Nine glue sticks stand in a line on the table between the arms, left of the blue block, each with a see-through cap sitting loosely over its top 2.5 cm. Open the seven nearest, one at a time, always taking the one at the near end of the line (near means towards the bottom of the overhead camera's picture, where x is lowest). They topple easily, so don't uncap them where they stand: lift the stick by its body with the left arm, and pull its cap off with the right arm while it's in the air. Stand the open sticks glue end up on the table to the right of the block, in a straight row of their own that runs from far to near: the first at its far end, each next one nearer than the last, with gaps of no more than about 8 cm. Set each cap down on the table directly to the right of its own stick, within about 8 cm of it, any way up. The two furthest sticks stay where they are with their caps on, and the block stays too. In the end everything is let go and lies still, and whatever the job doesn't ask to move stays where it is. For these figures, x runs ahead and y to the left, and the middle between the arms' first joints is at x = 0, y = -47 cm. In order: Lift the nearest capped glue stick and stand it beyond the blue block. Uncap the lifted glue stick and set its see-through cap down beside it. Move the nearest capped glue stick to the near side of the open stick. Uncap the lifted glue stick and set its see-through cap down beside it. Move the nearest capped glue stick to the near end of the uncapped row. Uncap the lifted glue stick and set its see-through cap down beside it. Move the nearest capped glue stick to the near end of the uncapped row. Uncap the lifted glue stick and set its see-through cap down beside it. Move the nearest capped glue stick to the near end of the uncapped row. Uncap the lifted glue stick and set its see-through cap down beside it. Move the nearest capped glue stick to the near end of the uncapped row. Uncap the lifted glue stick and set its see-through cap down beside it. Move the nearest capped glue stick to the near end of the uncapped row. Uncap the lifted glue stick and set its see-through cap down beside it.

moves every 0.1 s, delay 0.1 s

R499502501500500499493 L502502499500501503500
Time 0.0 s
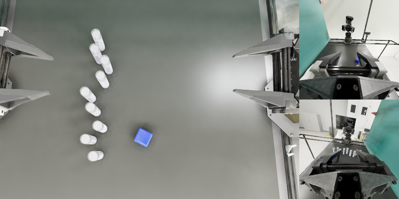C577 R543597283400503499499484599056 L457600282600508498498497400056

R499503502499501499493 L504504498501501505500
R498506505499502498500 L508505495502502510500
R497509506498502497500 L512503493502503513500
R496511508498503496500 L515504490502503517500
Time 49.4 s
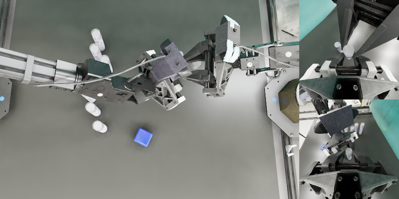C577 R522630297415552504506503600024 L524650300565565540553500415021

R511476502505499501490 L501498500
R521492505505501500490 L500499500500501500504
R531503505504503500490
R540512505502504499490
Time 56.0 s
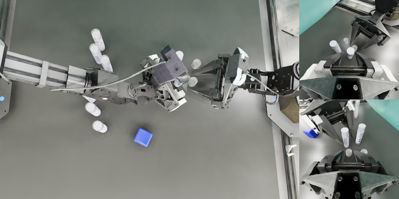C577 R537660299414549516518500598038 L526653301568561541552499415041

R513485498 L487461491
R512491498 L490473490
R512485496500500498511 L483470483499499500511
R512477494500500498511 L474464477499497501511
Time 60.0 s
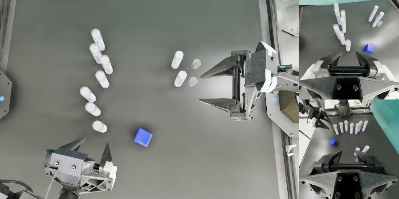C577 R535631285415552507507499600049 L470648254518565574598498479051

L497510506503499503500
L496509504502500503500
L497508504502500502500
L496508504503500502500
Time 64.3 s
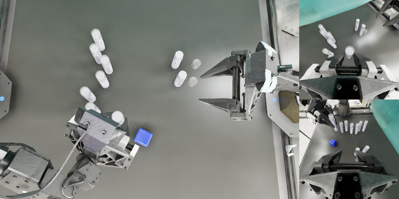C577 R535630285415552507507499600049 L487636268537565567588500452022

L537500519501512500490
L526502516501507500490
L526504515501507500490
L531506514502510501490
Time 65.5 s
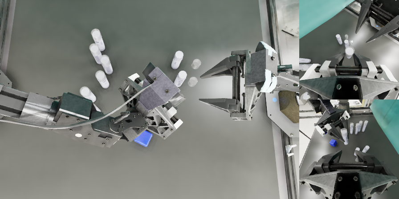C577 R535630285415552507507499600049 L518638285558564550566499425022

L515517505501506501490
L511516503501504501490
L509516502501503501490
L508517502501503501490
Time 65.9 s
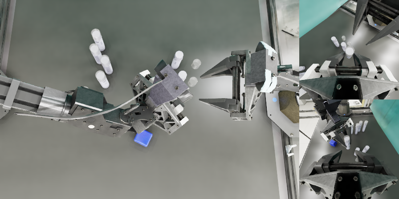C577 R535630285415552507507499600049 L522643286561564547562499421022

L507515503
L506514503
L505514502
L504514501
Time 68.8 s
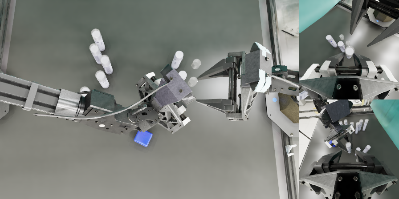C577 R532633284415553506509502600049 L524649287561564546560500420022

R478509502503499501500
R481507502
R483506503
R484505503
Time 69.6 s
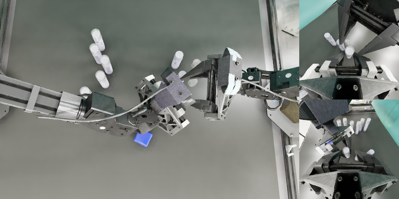C577 R524639286416554508508499600037 L524651286560565546560501420022

R497496499499500501478 L502494503
R498497500500500501491 L501495499
R499497500500500501491 L501495499
R499497500500500502491 L501495499
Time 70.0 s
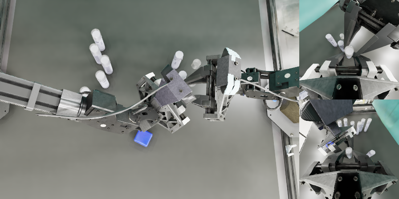C577 R524639285416554507508499600024 L524651287560565547561501421022

R499483500 L501495499
R499471500 L501495499
R505462500 L501495499
R510462500498501503490 L501495498
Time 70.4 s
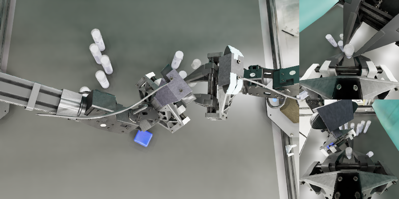C577 R524633285416553507506496600024 L524651288560565547561501421022

R509472499496502502490 L501495498
R519489499496502501490 L500496498
R530502498496502501490 L500497498
R540510499497502500490 L500497498
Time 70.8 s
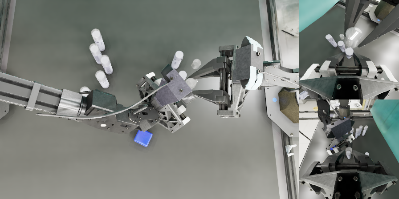C577 R530626285415551507507498600024 L524651288560565547561501420022

R529510498 L500496498
R518516499 L500502498
R511520498 L500502499
R512528499 L499508499
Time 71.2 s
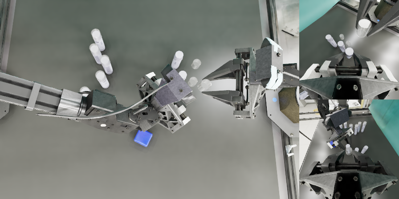C577 R537630286414551508510502599024 L525650287561564546561500420022

R510525498503497499490 L499508498
R512530498504496499490 L498514498
R509524498504497499490 L496516500
R506529499503497499490 L496517499
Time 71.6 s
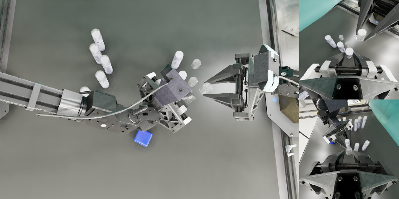C577 R540638286415551508509501600024 L526651287562563546561498420022

R504536498 L495521499501501503490
R505544499502498498490 L494524499501501503490
R505532499 L494521499501501503490
R505530500 L494523500501500504490
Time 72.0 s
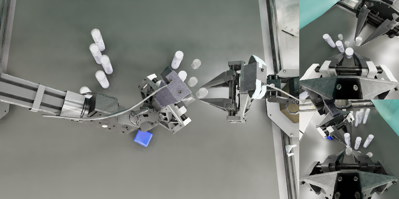C577 R540650285415552507508499600024 L526653287563563546560498420022

R505536500 L493526500500500504490
R506534500 L494528499500500503490
R507527500 L494528500501501503490
R507521501 L493523500501501503490
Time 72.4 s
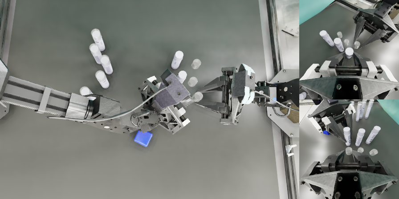C577 R539660285415552507508499600024 L526658287563563546560498420022

R507519500 L493517501501500503490
R506512501 L492517500500500504490
R505505501 L491518500501500505490
R505502501 L491518500501500504490
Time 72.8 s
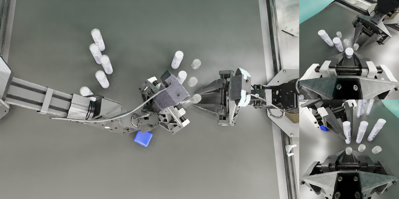C577 R540664285414551507507498600024 L527658287564562546560498420022

R506503501 L491518501500499504490
R506502501499501499514 L494512501500500504514
R506503501499501499505 L496506500500500505509
R506502501499501499511 L497506500500500504516
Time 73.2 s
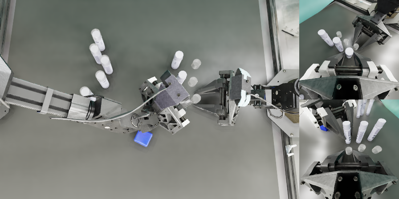C577 R540665285415552507508499600032 L526659287563563545559499419032

R505500501500500499507 L498505501500499502511
R505499501500500499505 L498505501500499501507
R505499501 L498505501
R504498501 L498505501
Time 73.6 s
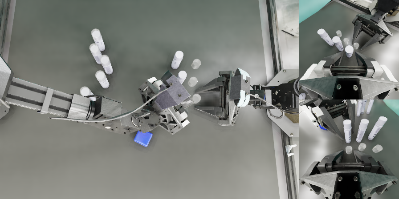C577 R540666285415553507507499600037 L526659287562564545559499420042

R504498501 L498505501
R506492501 L496491499
R507486500 L494476496
R510481501 L492462494
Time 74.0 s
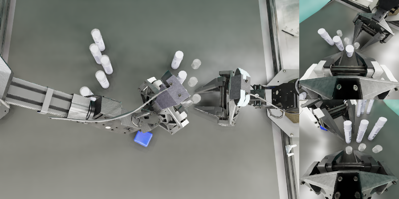C577 R540663285415552507508499600037 L525658287561565546560501420042

R512481501 L490454491
R513481500 L488456488
R512476497500500500512 L475463483500496500510
R511470494500500500512 L463470480500490501510
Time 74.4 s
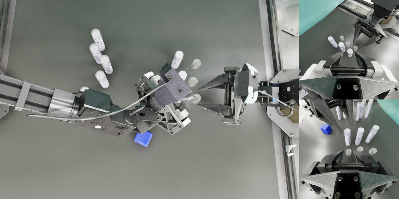C577 R542656285415552508508499600043 L522642285561564548562499422046

R507471490500500499507 L456483478500487502506
R503476488 L455493478500486502500
R498479488 L460500484500487501500
R495479487 L460500486501486501500
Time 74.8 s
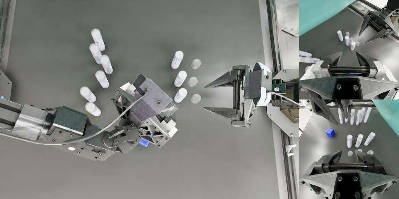C577 R542646282415553508507497600049 L509637278551564557575499434051

R492478486 L458501486501485502500
R492479486 L460501485501486502500
R492480486 L459500485501487502500
R492480488 L457501485501486502500
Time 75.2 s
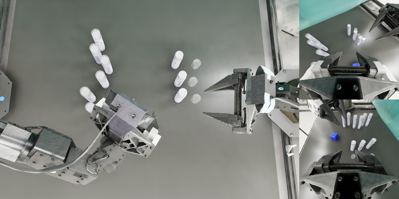C577 R540640277415553508507497600049 L496636273540564565586499448051

R493482489 L460501487501486502500
R494484489 L459502486501486502500
R494485490 L457502487501485502500
R495486491 L460503488501487502500
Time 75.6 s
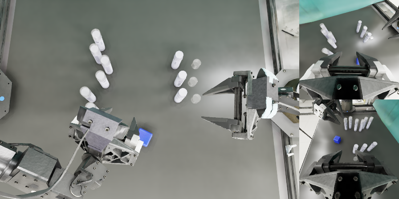C577 R537634274415553508508498600049 L484636268527564571594498466051

R496488493 L461511491501485502500
R496490494 L462518494501483502500
R497492496 L470517497502487503500
R498494497 L478523501503490504500
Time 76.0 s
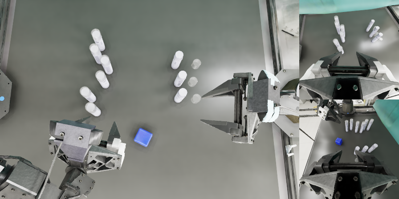C577 R536632272415553508508499600049 L473638265515565574599496484051

R499496498 L483526504503492504500
R499496498 L484526505502492504500
R499497498 L485523506502493504500
R500497498 L487521506503494504500
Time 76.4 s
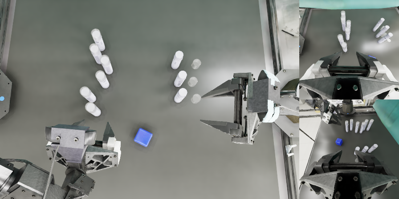C577 R536631272415553508509499600049 L470643264508565575600496493051

R500497498 L490516506503496504500
R500497498 L490514506503497504500
R500497498 L490514507502497504500
R499497498 L490515507502496504500
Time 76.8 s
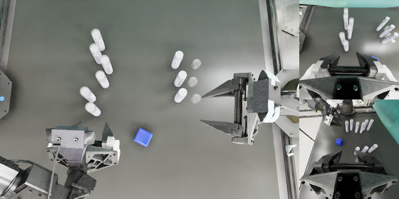C577 R536631272415553508509499600049 L469646264505565576600496496051

R499498498 L490516508502496504500
R499498498 L490516508503496504500
R500498498 L491513508503497504500
R500498498 L492510507503498504500
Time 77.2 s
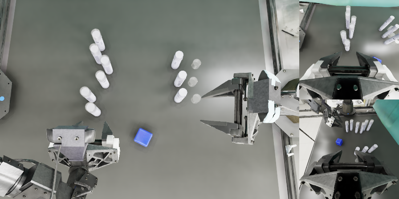C577 R536631272415552508508499600049 L468648265502565576600497500051

R500498499 L492508507502498504500
R500498498 L493508507502498504500
R500498498 L493508506502499504500
R499498499 L493508505503499503500
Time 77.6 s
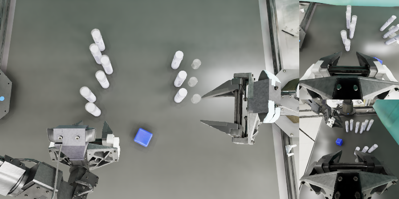C577 R536631272415552508508499600049 L468649265502565576600497500051

R499498498 L493508505503499503500
R500498499 L493507505503499503500
R500498499 L493507505503500504500
R500498499 L493507505503500504500
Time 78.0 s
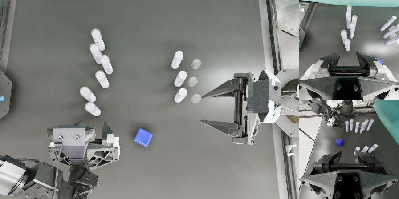C577 R536631272415552508508499600049 L468649265501565576600497501051

R500498499 L493507505502500503500
R500498499 L493507505502500503500
R500498499 L494506505502500503500
R499499499 L494506505503500504500
L493506505503499503500
L494506505503499503500
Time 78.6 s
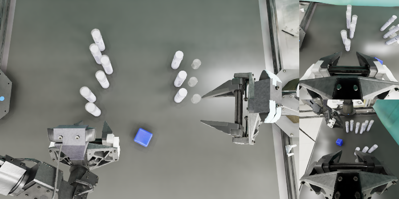C577 R536631272415552507508499600049 L468649265501565576600497501051

L494506505502500503500
L494506505502500504500
L493510510502500503500
L492515515503499503500
L491520522503499503494
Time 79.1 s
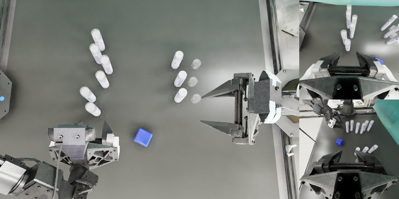C577 R536631272415552507508499600049 L467650266502565576600497500051

L491523527502499504494
L491523526502499504500
L491521524503499504500
L491520520503500504500
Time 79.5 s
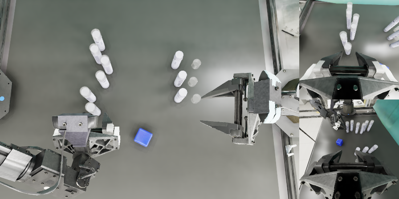C577 R536631272415552507508499600049 L467656273501565576600497501046

L491519519503500504500
L492514514502499503500
L491510511502499503500
L491508508503499504468
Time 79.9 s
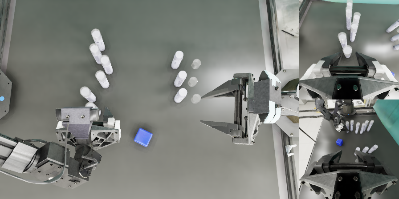C577 R536631272415552507508499600049 L467658276502565576600497501046

L491507506503500504468
L491507506502500504481
L492506506502500504492
L492506506502499504492
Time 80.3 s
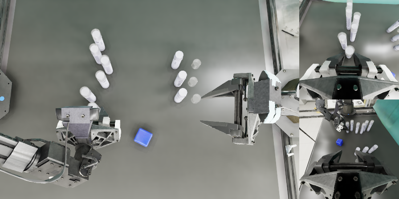C577 R536631272415552507508499600049 L467659276502565576600497500022

L491506506502499504492
L491492501502499504490
L491477496502499504490
L496462490502504502490
L502453486501508501490
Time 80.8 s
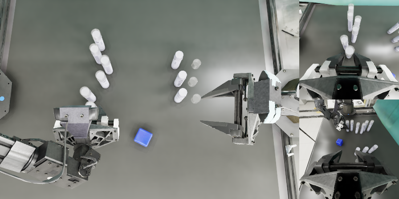C577 R536631272415552507508499600049 L466652276500564577600500501022

L512453485501515501490
L521455488501520500490
L530470494501520500490
L537484498501519499490
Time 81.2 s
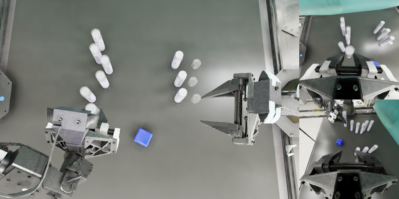C577 R536631272415552507508499600049 L473638272515564575598500480022

L536494501501516500490
L538498505501514500490
L540502506501514501490
L540505506501514501490
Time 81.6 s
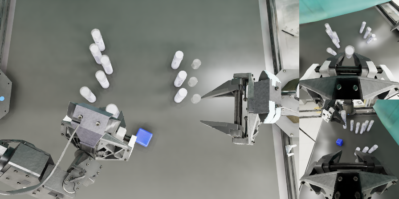C577 R536631272415552507508499600049 L486635272531565570592499460022

L541505506501515501490
L542505506501515501490
L542505505502515501490
L542507505502515501490
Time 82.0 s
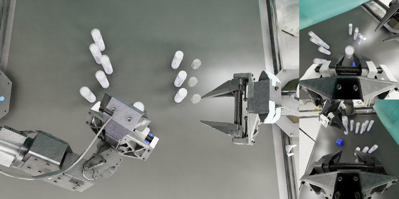C577 R536631272415552507508499600049 L501635273543565563583499444022

L542509505501516501490
L539509504501515501490
L534515503501514501490
L529520501501513501490
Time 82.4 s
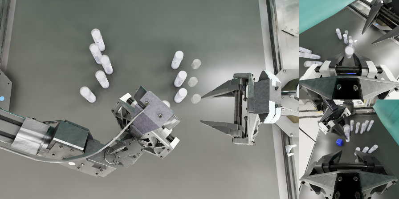C577 R536631272415552507508499600049 L514637274554564554571499430022

L525521499501512501490
L516515500501507501490
L511514502501505501490
L509516501501504501490
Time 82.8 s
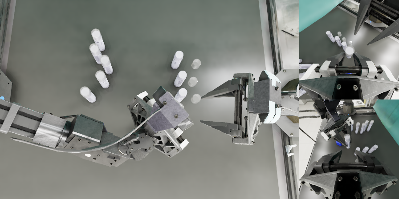C577 R536631272415552507508499600049 L521642274559564548563500423022

L509516501501504501490
L507514502501503501490
L505513502
L504513502
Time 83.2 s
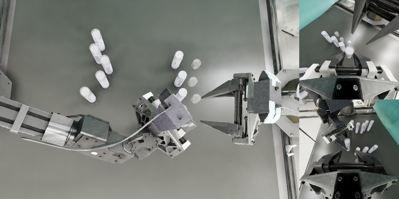C577 R536631272415552507508499600049 L523645273561564546560500420022

L503513502
L503513502
L503511503
L502508503
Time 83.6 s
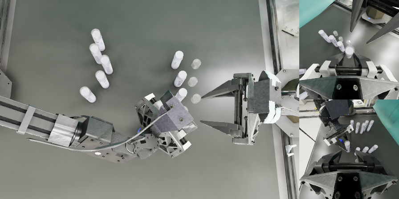C577 R536631272415552507508499600049 L524648273561564546560500420022

L501506503
L501505502
L500505502
L500505502
L500504502
L500505502
L500505502
L500505502
L500504502
L500505502
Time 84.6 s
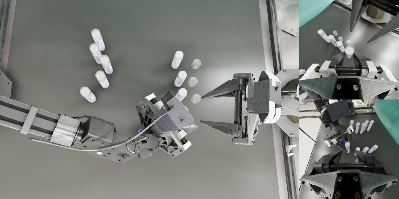C577 R536631272415552507508499600049 L525649273561564546560501420022

L500503502
L500503502
L500502502
L500503502
L500502502
hold
